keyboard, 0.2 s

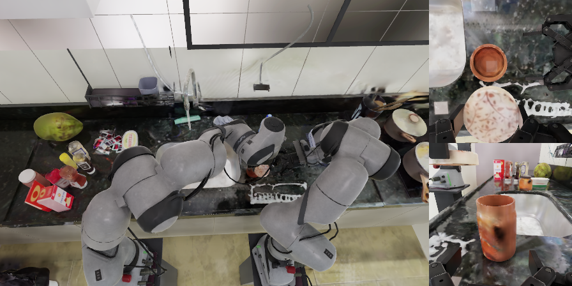R 294 1096 550, -95 28 -11, -11 0 99, 88. L 227 982 479, 7 100 2, 100 -7 3, 71. Camera 1158, 1 85 53, 100 -1 0

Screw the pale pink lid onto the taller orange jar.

R> a1 x1 L> d1 f2 x40
